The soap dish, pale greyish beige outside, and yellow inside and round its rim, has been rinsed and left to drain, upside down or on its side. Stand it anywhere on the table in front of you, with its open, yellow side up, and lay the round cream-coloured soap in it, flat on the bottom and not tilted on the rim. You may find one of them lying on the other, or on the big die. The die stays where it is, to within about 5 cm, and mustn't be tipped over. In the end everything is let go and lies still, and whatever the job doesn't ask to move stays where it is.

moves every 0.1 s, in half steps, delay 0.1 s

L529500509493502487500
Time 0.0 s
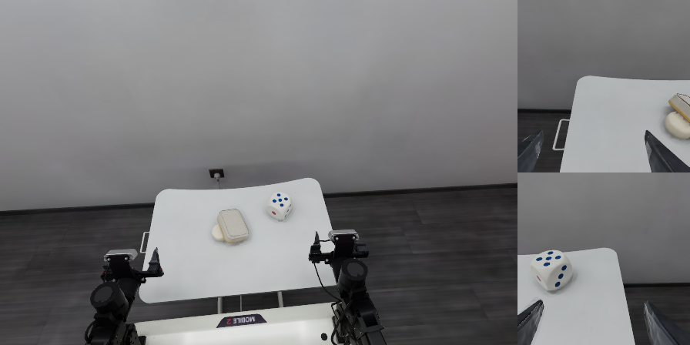C551 R552692342496525597600502504083 L407692328499527596600495503084

L558500518489504475500
L547488517494500477500
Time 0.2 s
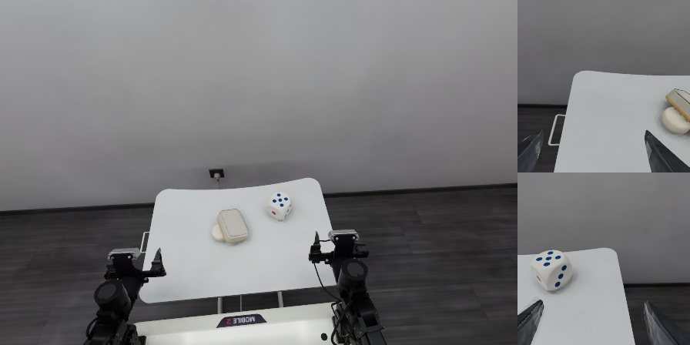C551 R552692342496525597600502504083 L412694329503533594600491500084

L544480521497496474492
L558484524493498467492
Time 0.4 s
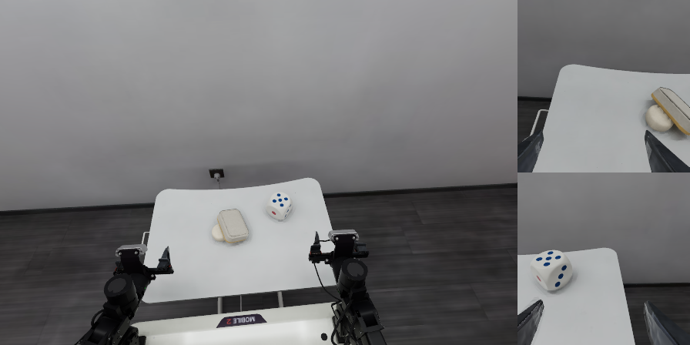C551 R552692342496525597600502504083 L416693330504535594599485502081

L548484519497500474500
L548486521495498471500
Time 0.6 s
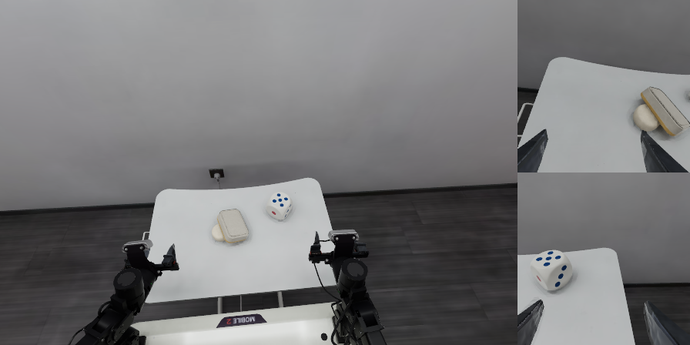C551 R552692342496525597600502504083 L422693332508538592597475501076

L560494524489498467500
L548494519493500471500
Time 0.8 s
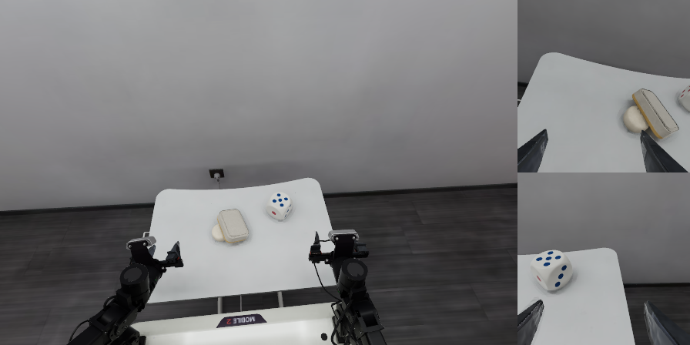C551 R552692342496525597600502504083 L426694334511541590595469502076

L546498519495498469493
L560508522489500467493
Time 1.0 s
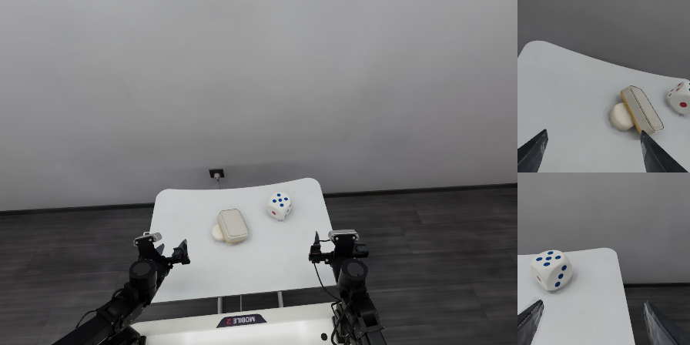C551 R552692342496525597600502504083 L430694335514543589592462504073

L547502517492500475500
L547506517491498473500
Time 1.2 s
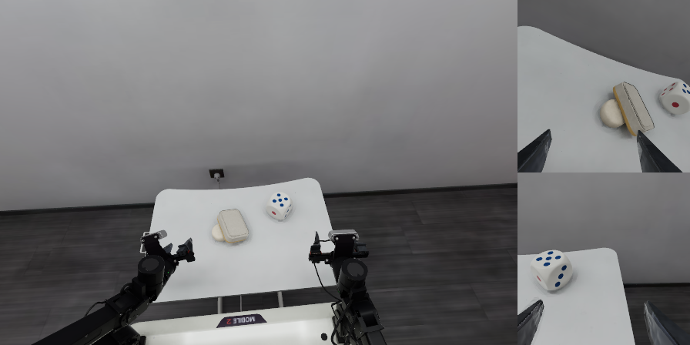C551 R552692342496525597600502504083 L435697337518546587589455505070

L556518520483496470500
L545514515488498477500
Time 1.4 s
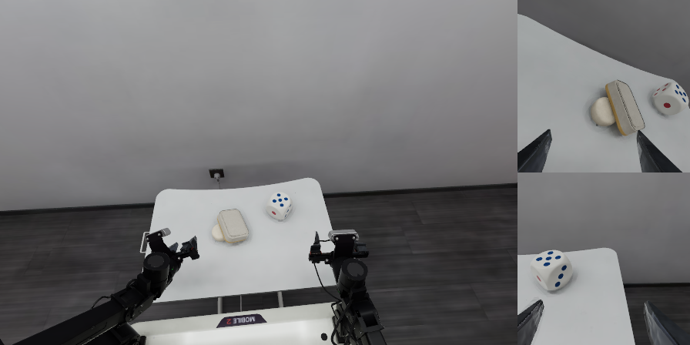C551 R552692342496525597600502504083 L439699339520550585586450510070

L545516515489498475500
L553530517483498470500
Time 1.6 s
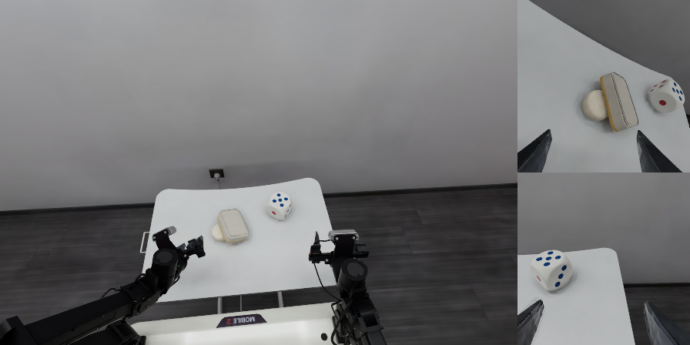C551 R552692342496525597600502504083 L443703340523553582581444514070

L545524513487498475500
L545524515487498475495
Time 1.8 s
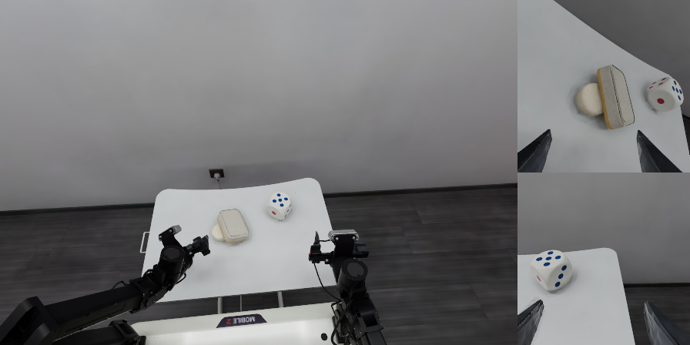C551 R552692342496525597600502504083 L446705341526555579578440517070

L552532519485496470495
L543526512487498475500
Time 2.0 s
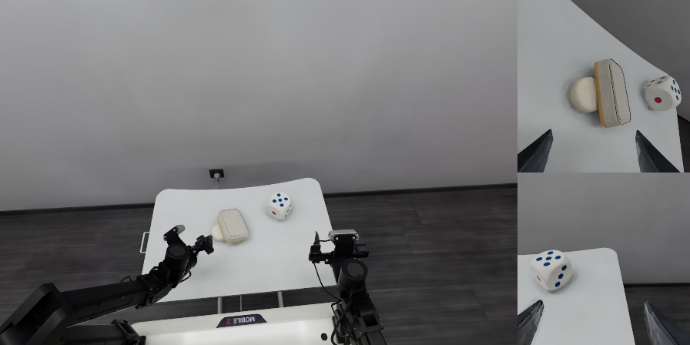C551 R552692342496525597600502504083 L450709343528557577573436521066

L543522512489498475500
L545524515486498476500
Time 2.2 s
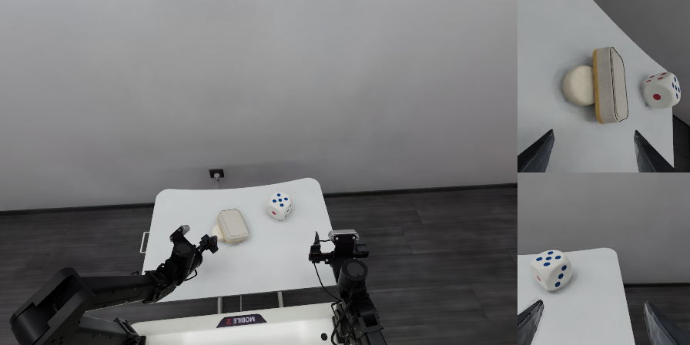C551 R552692342496525597600502504083 L453712344531558575569432525065

L545526513486500476500
L529512507492500483500
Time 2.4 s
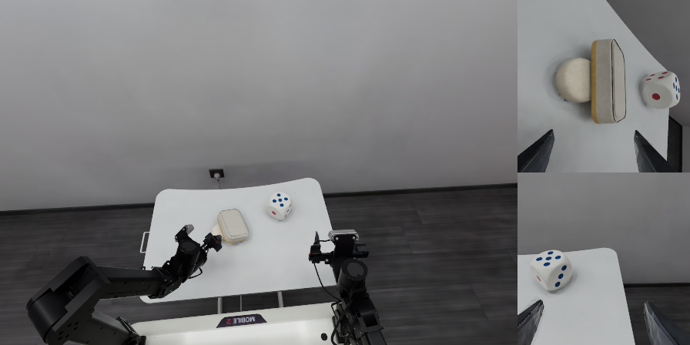C551 R552692342496525597600502504083 L457716345535561571563428529065

L523508506493500485500
L523510508493500487500
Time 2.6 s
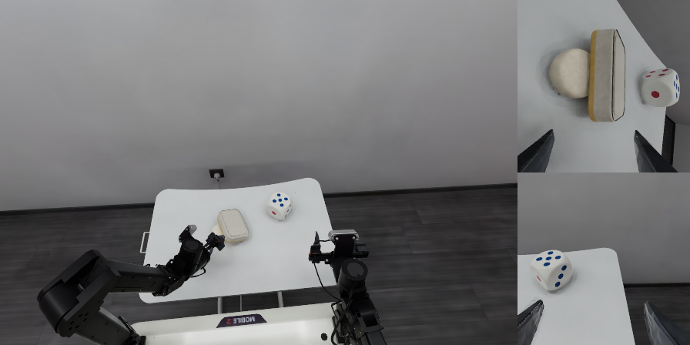C551 R552692342496525597600502504083 L458717345537561571561427531065

L523512506493500487500
L521510506495500489500
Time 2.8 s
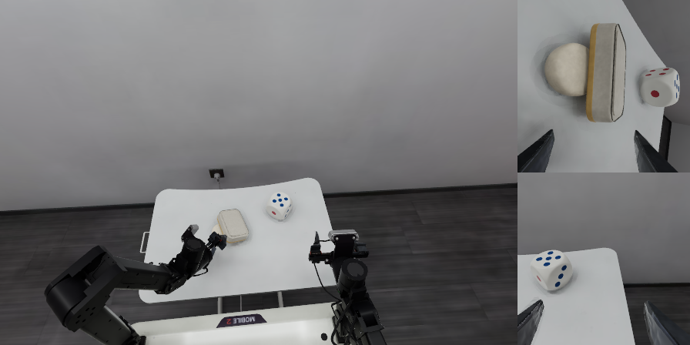C551 R552692342496525597600502504083 L461719346539561569559426533065

L518506506497498490500
L518504506497500490500
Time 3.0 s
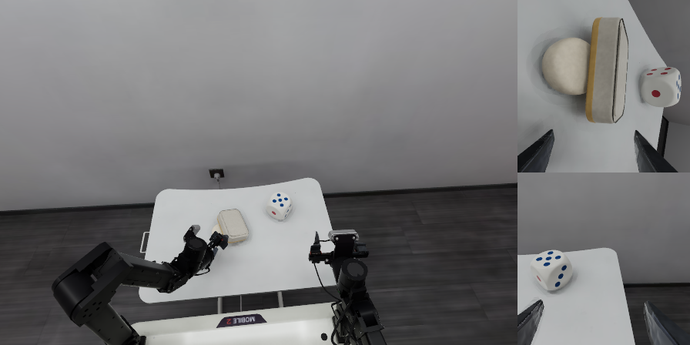C551 R552692342496525597600502504083 L461720346539561568557425534065

L518504504495500491500
L518506504495500491500
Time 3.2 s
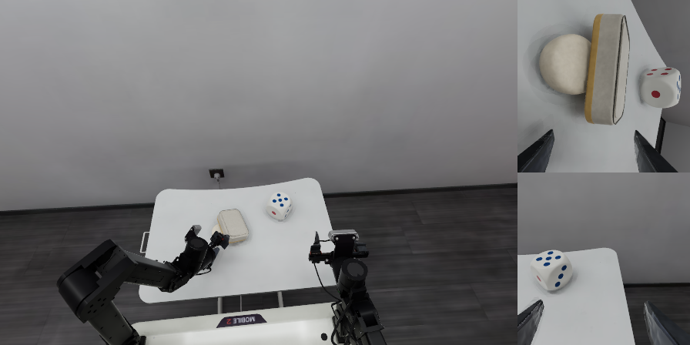C551 R552692342496525597600502504083 L463721347541561568555424535065

L514506503497500494500
L510502501
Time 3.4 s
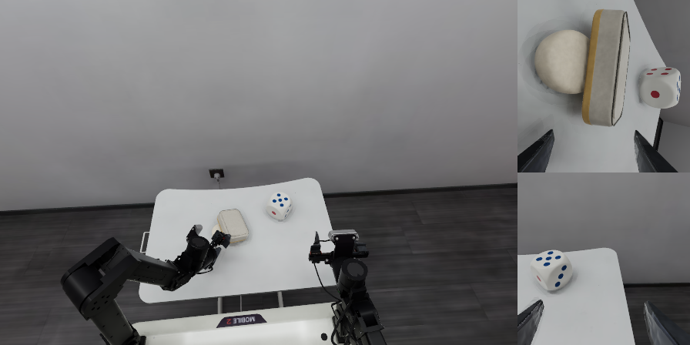C551 R552692342496525597600502504083 L463722347541562567554424537065

L508494501
L506494501
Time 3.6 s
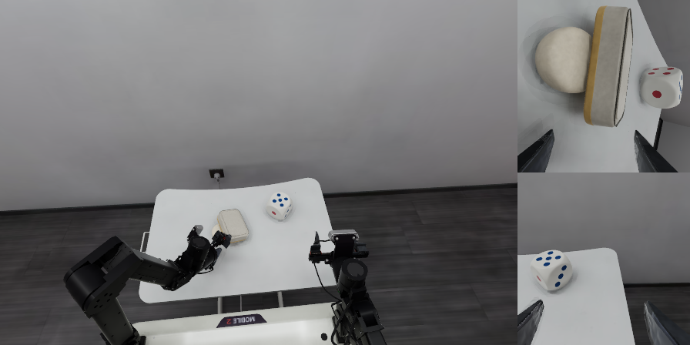C551 R552692342496525597600502504083 L463722347541562567554424537065

L506496499
L506496499
L506496501
L504496500
L504496500
L504496500
L504496500
L504496500
L504496500
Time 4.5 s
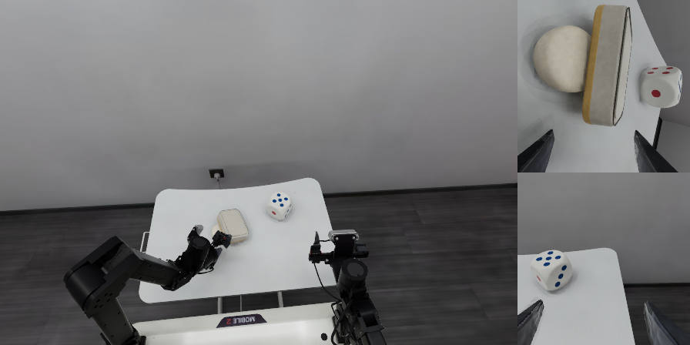C551 R552692342496525597600502504083 L464722347542562567554424537065

L502496500
hold
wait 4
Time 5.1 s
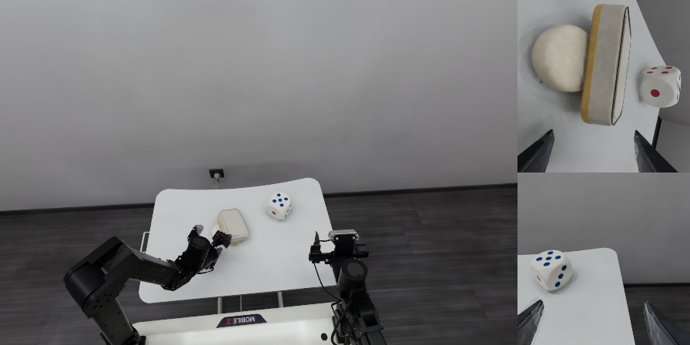C551 R552692342496525597600502504083 L464722347542561567553424536065

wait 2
L511508515494504495500
L519516530491510493500
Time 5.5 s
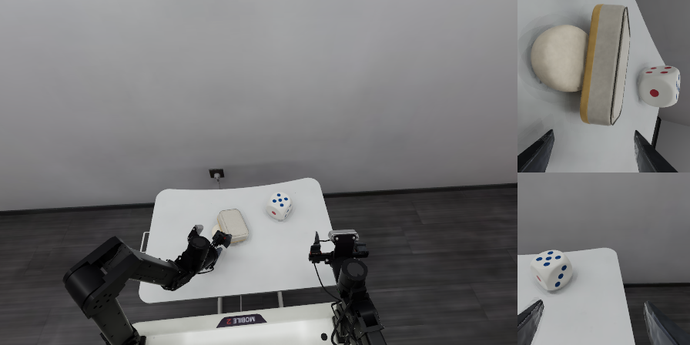C551 R552692342496525597600502504083 L465721348544561566553423536065

L521528530492508495500
L520534524496504502500
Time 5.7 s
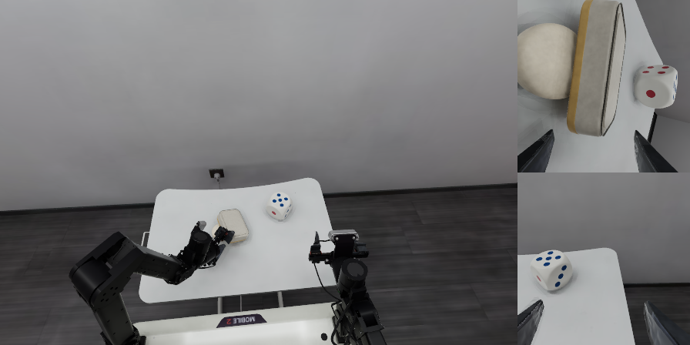C551 R552692342496525597600502504083 L467724352547562563551423537065

L514524516
L509510509
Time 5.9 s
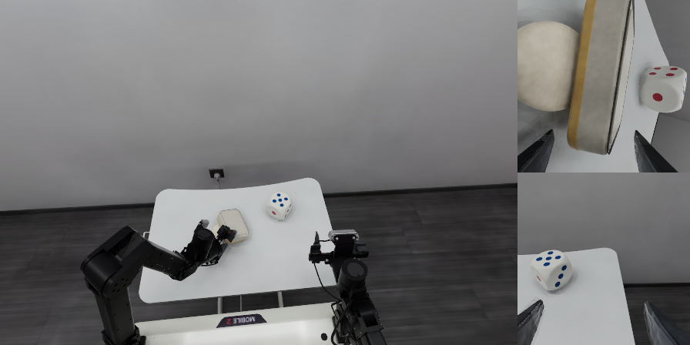C551 R552692342496525597600502504083 L468726354547562563552423538065

L502504502500502500460
L500504500500502502460
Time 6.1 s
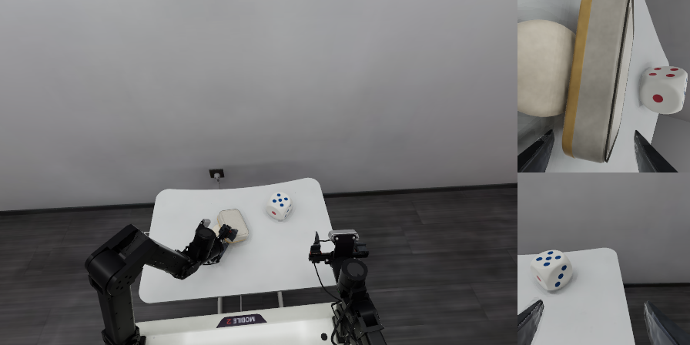C551 R552692342496525597600502504083 L469726354547562563552423538051

L500504500500502502460
L498504500500500502463
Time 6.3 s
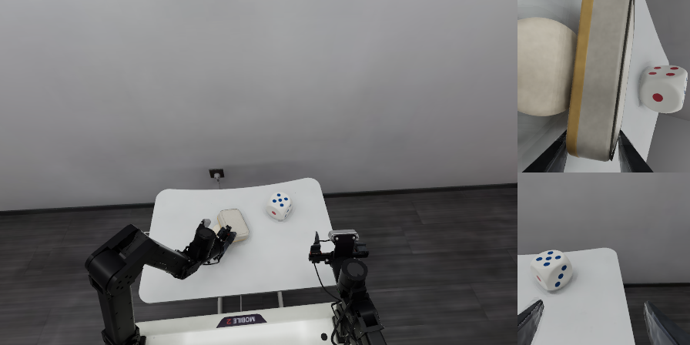C551 R552692342496525597600502504083 L469726354547562562552423537038

L498504500500500502463
L498504500500500502463
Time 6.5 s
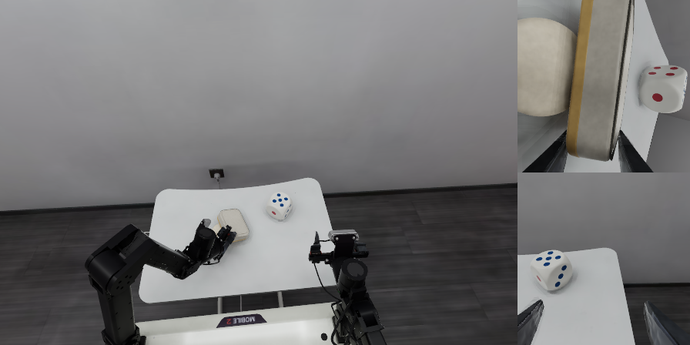C551 R552692342496525597600502504083 L469726354547562562552423537038

L498472502
L498440500
